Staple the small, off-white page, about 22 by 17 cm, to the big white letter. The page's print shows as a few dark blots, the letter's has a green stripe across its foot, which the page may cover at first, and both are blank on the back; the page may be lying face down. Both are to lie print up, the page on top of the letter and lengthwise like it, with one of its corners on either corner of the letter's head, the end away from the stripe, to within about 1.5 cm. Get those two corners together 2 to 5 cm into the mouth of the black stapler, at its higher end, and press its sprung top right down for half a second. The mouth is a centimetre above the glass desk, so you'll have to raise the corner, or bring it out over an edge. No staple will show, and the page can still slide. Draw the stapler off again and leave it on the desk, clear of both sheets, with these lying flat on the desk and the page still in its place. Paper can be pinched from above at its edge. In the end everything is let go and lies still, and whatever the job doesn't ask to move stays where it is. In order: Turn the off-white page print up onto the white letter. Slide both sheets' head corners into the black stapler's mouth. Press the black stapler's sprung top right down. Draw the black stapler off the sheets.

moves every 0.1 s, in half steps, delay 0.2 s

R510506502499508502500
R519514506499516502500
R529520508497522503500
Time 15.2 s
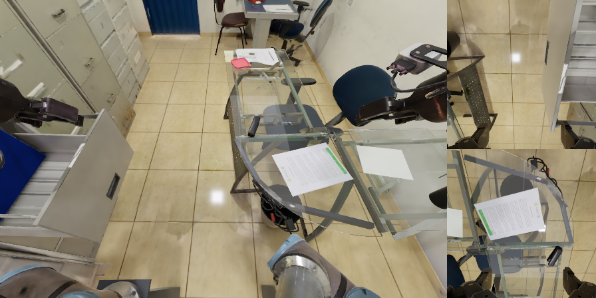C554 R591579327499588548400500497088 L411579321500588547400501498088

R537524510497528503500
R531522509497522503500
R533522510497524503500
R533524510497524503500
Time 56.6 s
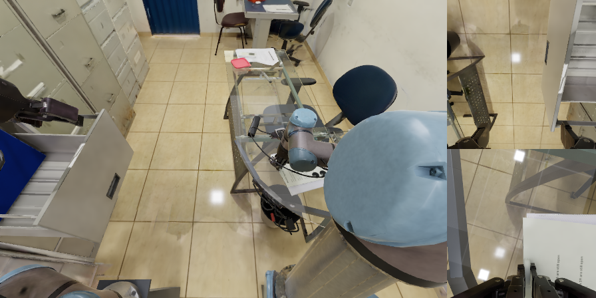C554 R566681355500600500595500531009 L411579321500588547400501498088

R507482525500492500492
R503490512
R503494508
R502498505
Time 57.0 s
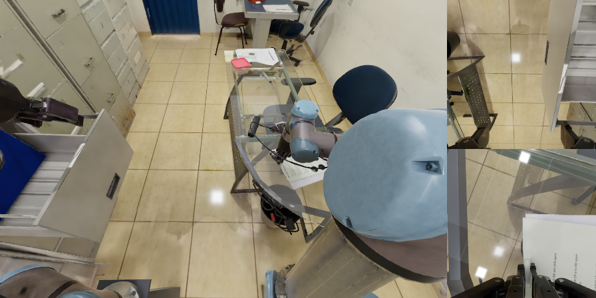C554 R567678360500600500593500536009 L411579321500588547400501498088

hold
hold
hold
hold
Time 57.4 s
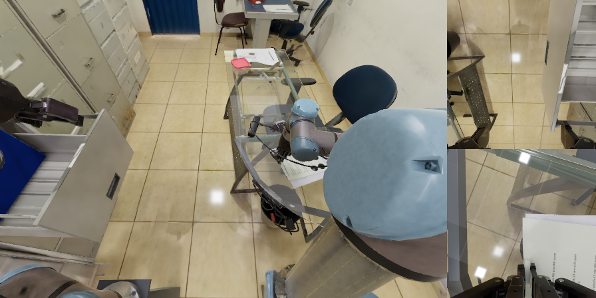C554 R567678361500600500593500536009 L411579321500588547400501498088

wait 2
R502500510500496500492
R504500521500490500492
R507500534500484500492
R508500541500480500492
R508500545500480500492
R508500545500480500492
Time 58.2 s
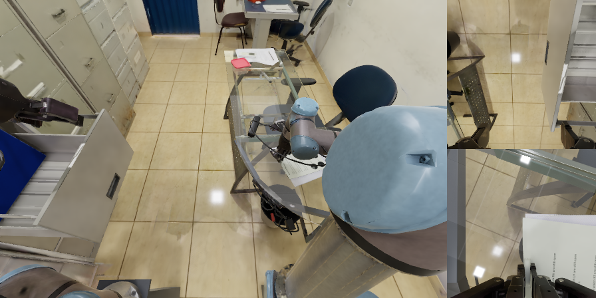C554 R568678363500600500591500540009 L411579321500588547400501498088

R508498545500480500492
R508498547500480500492
R508498547500478500492
R509500548499478502492
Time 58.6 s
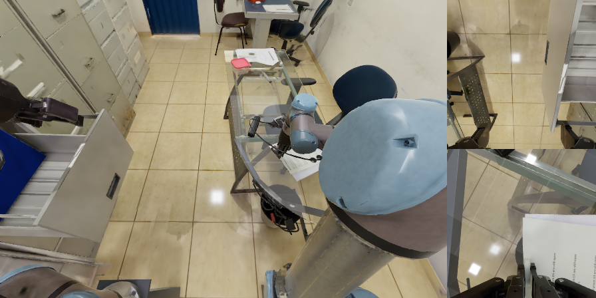C554 R569678369500600500587500549009 L411579321500588547400501498088

R509500548499478502492
R508500545499480502492
R508500545500480500492
R508500547500480500492
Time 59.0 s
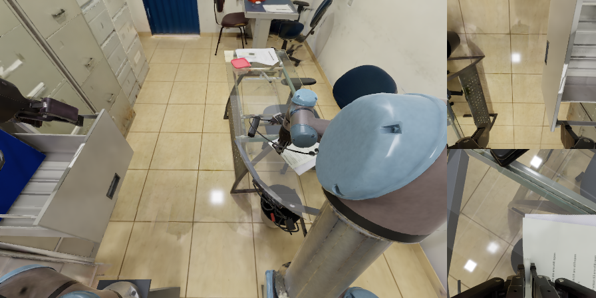C554 R570678374500600500583500556009 L411579321500588547400501498088

R509500548500478500492
R509500550500478500492
R509500550500478500492
R508500545500480500492
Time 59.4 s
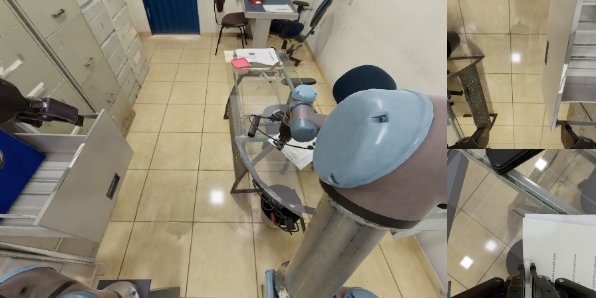C554 R571678381500600500577500564009 L411579321500588547400501498088

R508500545500480500492
R508500545500480500492
R508500547500478500492
R509500548500478500492
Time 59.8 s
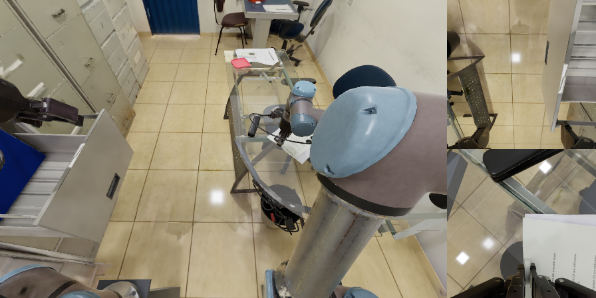C554 R572678386500600500572500569009 L411579321500588547400501498088

R509500550500478500492
R508500545500480500492
R508500545500480500492
R508500545500480500492
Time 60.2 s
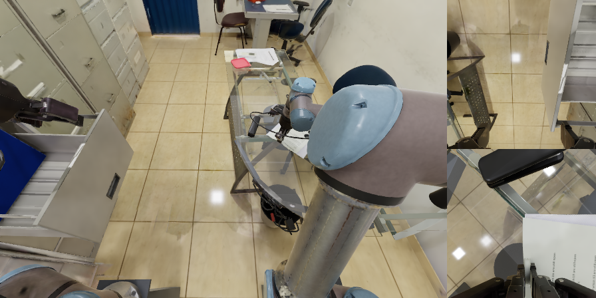C554 R573678392500600500565500576009 L411579321500588547400501498088

R509500548500478500492
R509500548500478500492
R509500550500478500492
R508500545500480500492
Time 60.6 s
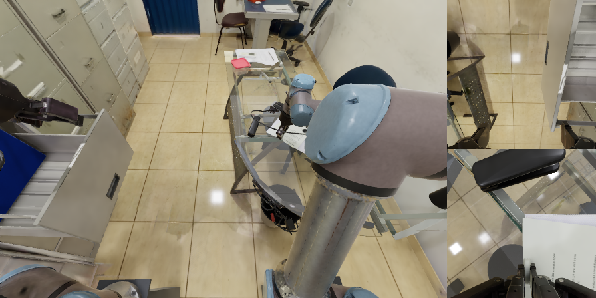C554 R574678397500600500559500581009 L411579321500588547400501498088

R508500545500480500492
R508500545500478500492
R509500548500478500492
R509500548500478500492
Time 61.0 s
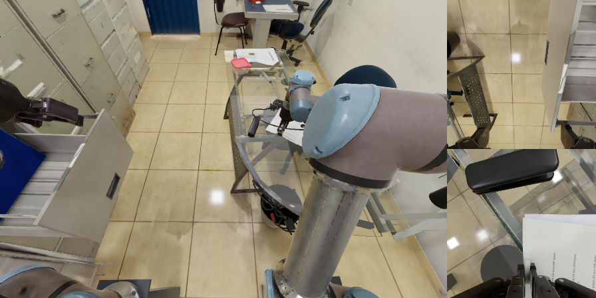C554 R575678403500600500551500586009 L411579321500588547400501498088

R509500550500478500492
R508500545499480502492
R508500547499480502492
R506498546499478502492
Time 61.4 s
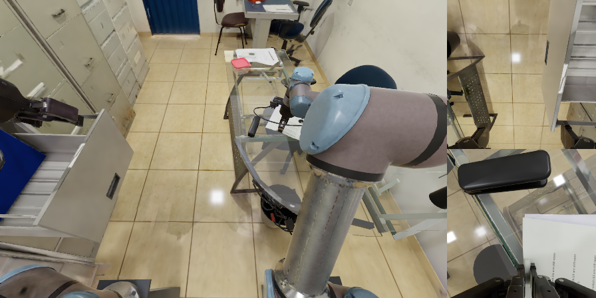C554 R576678408500600500544500590009 L411579321500588547400501498088

R505498548500478500492
R505498548500476500492
R504500550500476500492
R504500541500480500492
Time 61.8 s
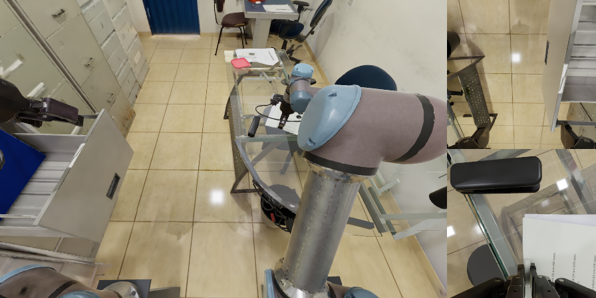C554 R577678415500600500535500594009 L411579321500588547400501498088

R499500541500480500492
R498500543500478500492
R496500544500478500492
R497500547498476499492
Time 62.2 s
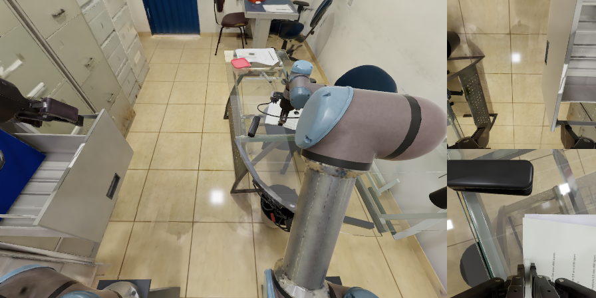C554 R578678419500600500527500596009 L411579321500588547400501498088

R494500548498476499492
R494500548500474500492
R492498549500474500492
R490498548500472500492
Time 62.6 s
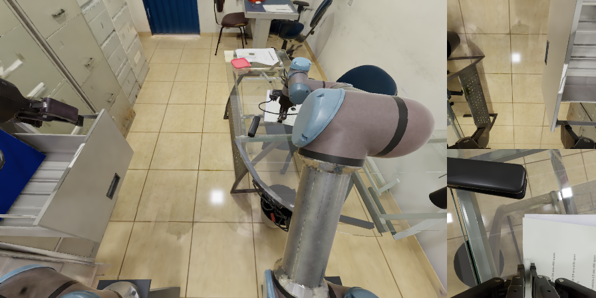C554 R577678425500600500518500598009 L411579321500588547400501498088

R490498548500472500492
R489500545500474500492
R488500543500476500492
R489500539500478500492
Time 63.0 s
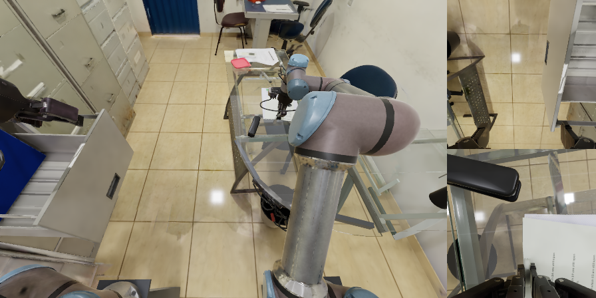C554 R577677431500600500507500600009 L411579321500588547400501498088

R488500536500480500492
R490500533500482500492
R492500529500482500492
R491500526500484500492
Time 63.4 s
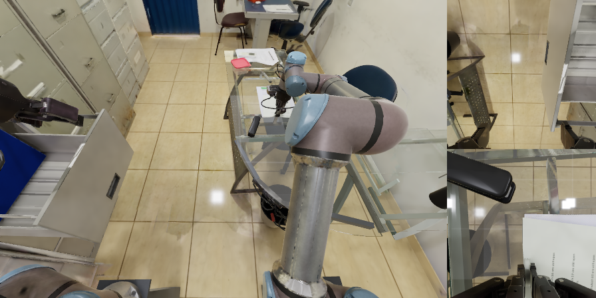C554 R576677436500600500498500600009 L411579321500588547400501498088

R491500525500486500492
R492500523500486500492
R493500516500490500492
R491498511500490500492
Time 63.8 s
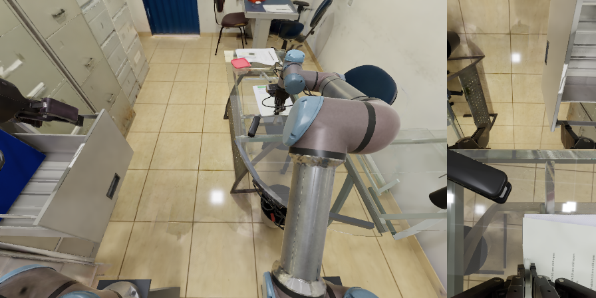C554 R575677439500600500491500600009 L411579321500588547400501498088

R489498504500492500492
R487496501498494499492
R487496499497494501492
R486496496
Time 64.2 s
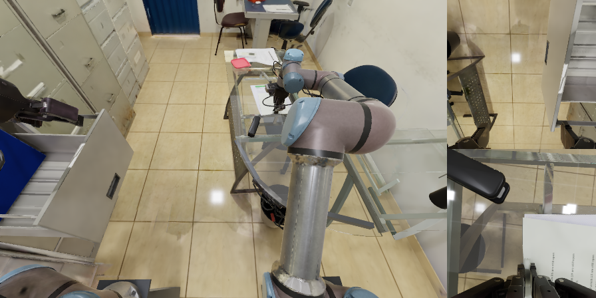C554 R574677440500600500488500599009 L411579321500588547400501498088

R488498497
R488498497500496500492
R488498497
R488498497
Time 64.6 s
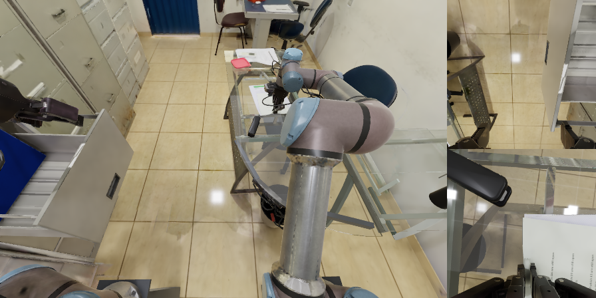C554 R573677440500600499486500599009 L411579321500588547400501498088

R488496497500496500492
R490494498
R490492498
R490492498500496500492
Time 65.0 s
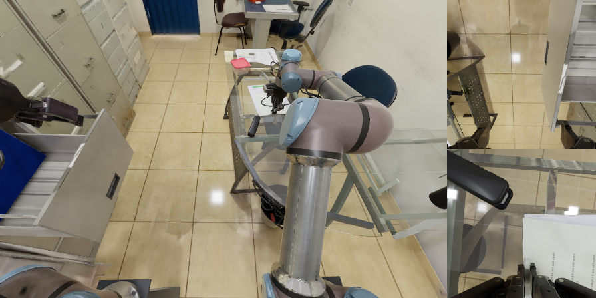C554 R572677439500600499485501599009 L411579321500588547400501498088

R490490498
R490490498502496501492
R490490498
R491492496
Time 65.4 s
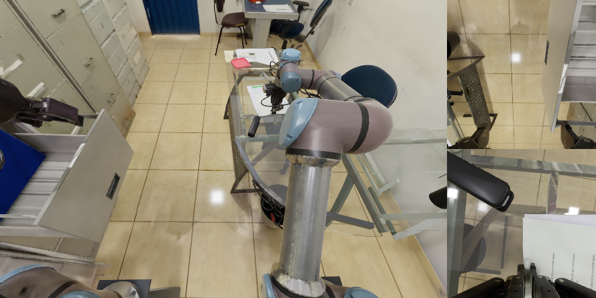C554 R571677439500600499484501599009 L411579321500588547400501498088

R492492499
R494494499
R496494500
R497494501
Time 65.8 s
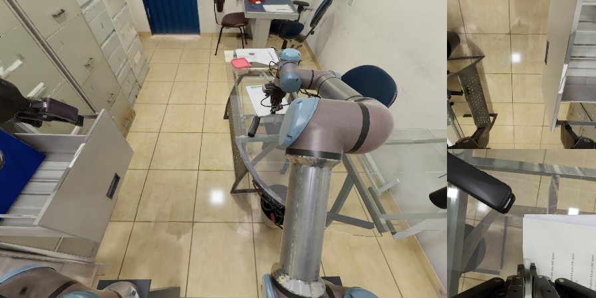C554 R570677439500600500483500599009 L411579321500588547400501498088

R497494501
R498494499
R498494499
hold
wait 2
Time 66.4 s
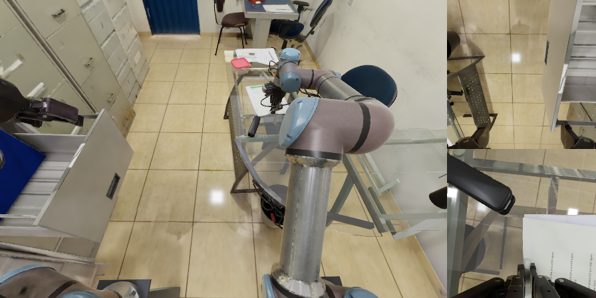C554 R570676439500600500483500598009 L411579321500588547400501498088

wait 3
R495502491
R491500481
R486500472
R483496469
R484498471
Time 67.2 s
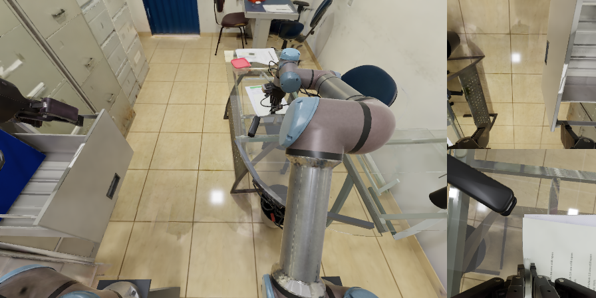C554 R569676438500600500483500598009 L411579321500588547400501498088

R487504475
R488510477
R492510483
R494512484
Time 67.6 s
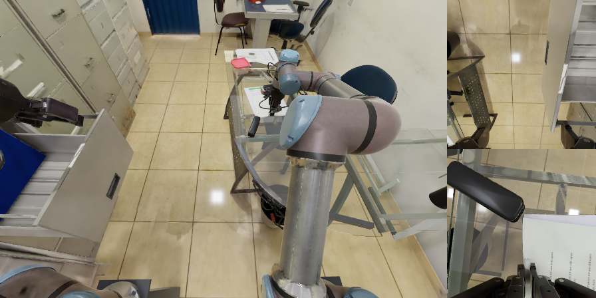C554 R567676434500600500483500598009 L411579321500588547400501498088

R494514484
R496514485
R494512484
R494508484
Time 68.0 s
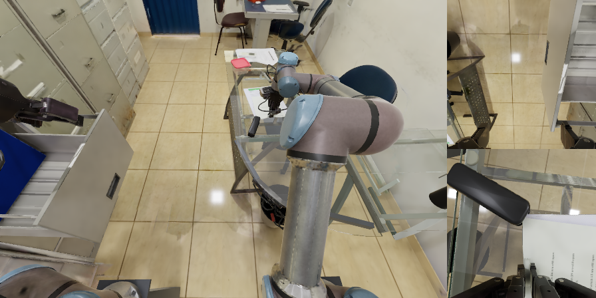C554 R566678432500600500483500598009 L411579321500588547400501498088

R494506484
R494502484
R495502487
R495500487
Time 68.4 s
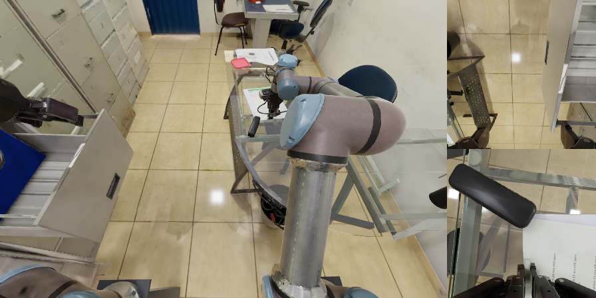C554 R566679430500600500483500598009 L411579321500588547400501498088

R497500488
R496500489
R496500489
R497502492
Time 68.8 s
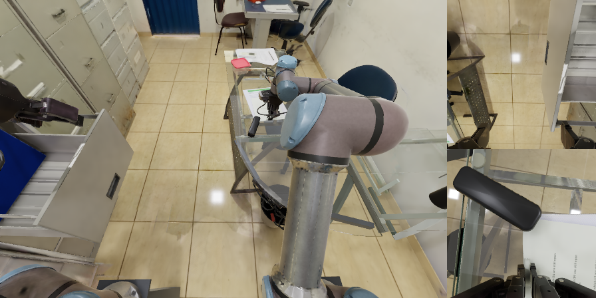C554 R565679429500600500483500598009 L411579321500588547400501498088

R497502492
R497500492
R497500492
R497500492
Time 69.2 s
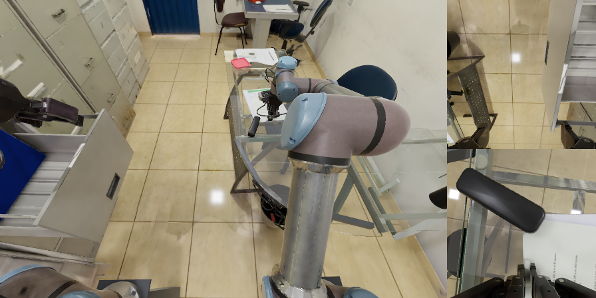C554 R565679427500600500483500598009 L411579321500588547400501498088

R497500492
R497500492
R497500492
R497500492
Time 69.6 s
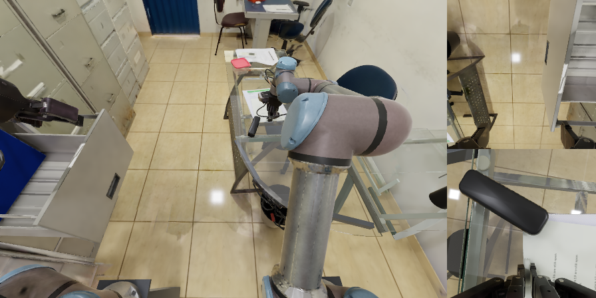C554 R564679426500600500483500598009 L411579321500588547400501498088

R498500495
R497500497
hold
hold
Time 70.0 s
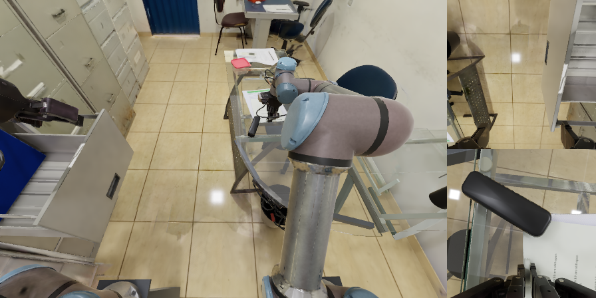C554 R564679426500600500483500598009 L411579321500588547400501498088

hold
hold
R500500500500498500514
R500500500500498500513
R500500500500498500513
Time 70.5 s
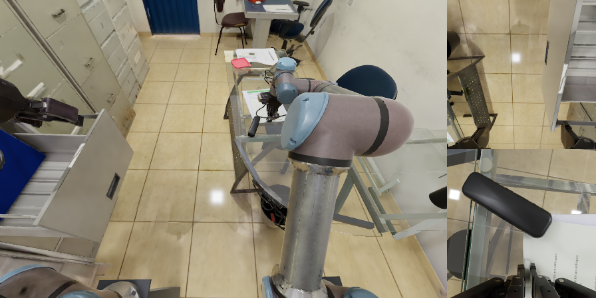C554 R564679426500600500483500598009 L411579321500588547400501498088

R500500500500498500513
R500500500500500500507
hold
hold
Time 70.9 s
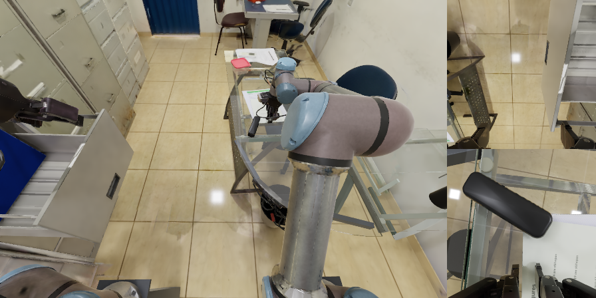C554 R564679426500600500482500598022 L411579321500588547400501498088

hold
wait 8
R500482500500484500500
R498462499500470500500
R491456500500456500491
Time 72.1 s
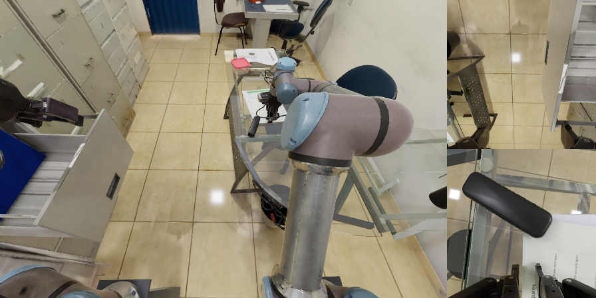C554 R564679426500600500482500598022 L411579321500588547400501498088

R484452502500448500491
R477460503500442500481
R471468502500440500481
R466476503500438500485
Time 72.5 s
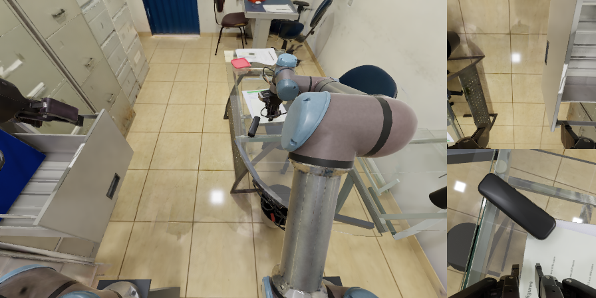C554 R563674425500600500464500593016 L411579321500588547400501498088

R462482501500440500486
R471488500500454500494
R471492500500456500500
R471494500500458500500
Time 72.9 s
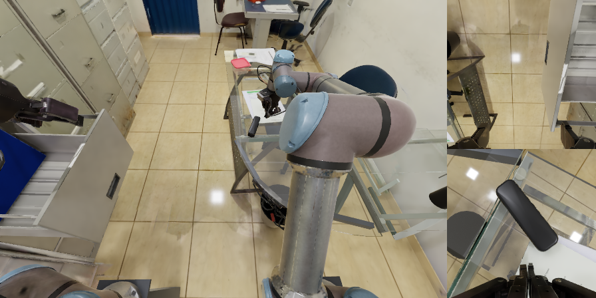C554 R559672426499600500442500582001 L411579321500588547400501498088

R473496501500462500500
R473496501500462500500
R475498502500464500500
R475500502500466500500
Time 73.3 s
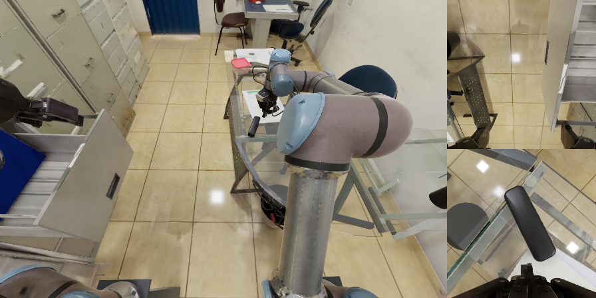C554 R555671426499600500430500571000 L411579321500588547400501498088

R478502501500468500500
R478504501500472500500
R480506500498474499500
R483506499498476499500
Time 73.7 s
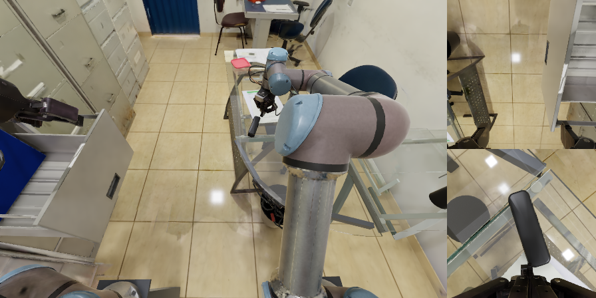C554 R552670426499600500420499561000 L411579321500588547400501498088

R485504500498478499500
R487504501500480500500
R487504501500482500500
R489506500500484500500
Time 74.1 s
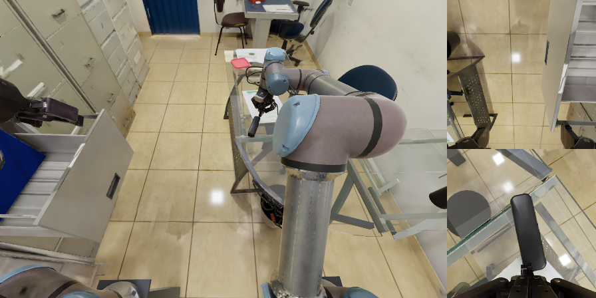C554 R550670426500600500414500552000 L411579321500588547400501498088

R489506500500486500500
R491506500500488500500
R491506500500488500500
R491506500498488499500
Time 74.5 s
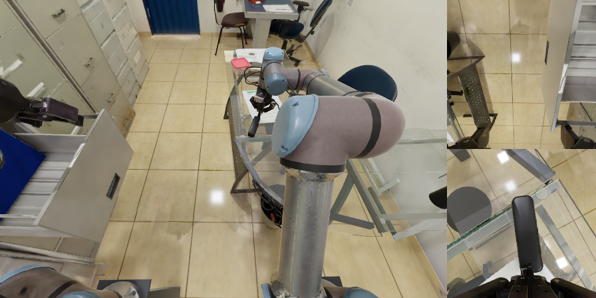C554 R549670426500600500412500547000 L411579321500588547400501498088

R491506500498488499500
R491506500498488499500
R492506499498488499500
R492506499500488500500
